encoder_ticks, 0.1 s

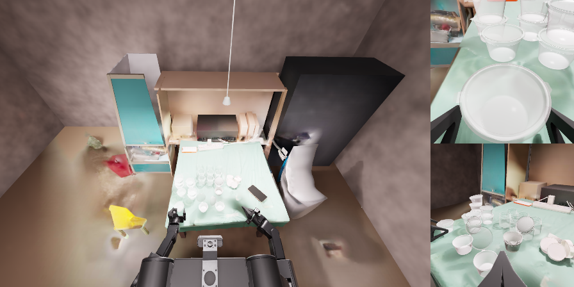R joints 5 29 -4 -96 -31 44 2, 395 -213 202, 71 70 1, 70 -71 -1, 0. L joints 1 -21 -24 80 26 16 -1, 457 243 24, 95 -4 -32, -4 -100 0, 81. Camera -76 -3 1305, 69 -2 -72, -1 -100 2
2107,2374,2008,955,1696,2551,2072,0,2063,1810,1777,2959,2339,2227,2032,81

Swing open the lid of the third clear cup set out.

2107,2374,2008,955,1696,2551,2072,0,2059,1863,1787,2966,2310,2310,2024,76
